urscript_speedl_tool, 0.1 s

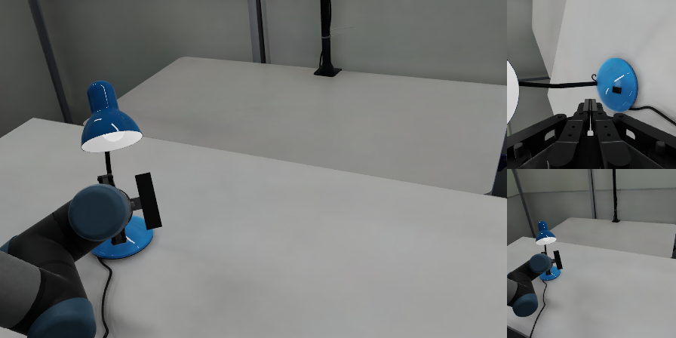R -318 583 828, -23 55 80, 14 83 -54, 1. Camera 747, -5 53 84, 99 10 0

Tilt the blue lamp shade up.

speedl(in_tool([0.067, -0.172, -0.127, 0.71, -0.08, -0.05]), a=5)
rq_move(254)
